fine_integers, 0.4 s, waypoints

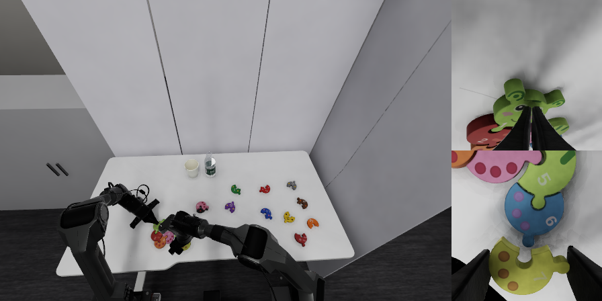R 206 129 37, 6 9 -99, 77 -63 -1, 61. L 303 269 27, -19 -51 -84, 67 -69 27, 0. Camera -81 -15 880, 69 -4 -72, -5 -100 1
20567,12851,3742,-27827,-13172,-1450,6083,30297,26852,2651,24967,9129,-5079,0

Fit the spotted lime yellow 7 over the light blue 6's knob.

21008,12824,3136,-27825,-13094,-1513,5028,30129,26953,2257,25096,9136,-5101,0
